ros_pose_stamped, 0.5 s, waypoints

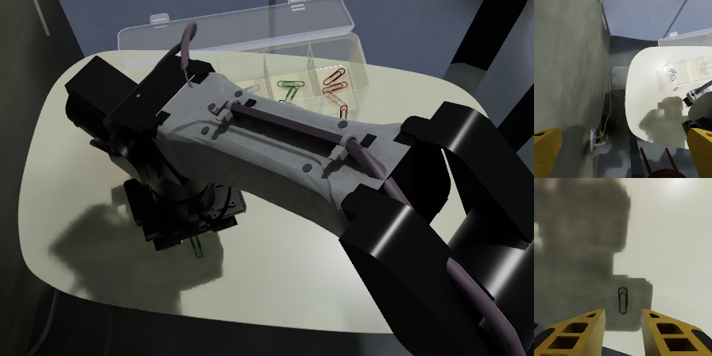R 221 78 36, -4 1 -100, 36 -93 -2, 26. L 268 277 319, 48 1 -88, 1 -100 0, 94. Camera 11 9 704, 37 -1 -93, 2 -100 2
right_pose: {position: {x: 0.2209, y: 0.0777, z: 0.0363}, orientation: {x: -0.983, y: -0.183, z: 0.020, w: 0.009}}
right_gripper: {position: 0.0258}
left_pose: {position: {x: 0.2681, y: 0.2769, z: 0.3192}, orientation: {x: -0.969, y: -0.006, z: -0.247, w: 0.004}}
left_gripper: {position: 0.0940}

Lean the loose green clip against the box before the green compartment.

right_pose: {position: {x: 0.2104, y: 0.0744, z: 0.0083}, orientation: {x: -0.980, y: -0.193, z: 0.049, w: -0.016}}
left_pose: {position: {x: 0.2682, y: 0.2768, z: 0.3195}, orientation: {x: -0.969, y: -0.006, z: -0.248, w: 0.004}}
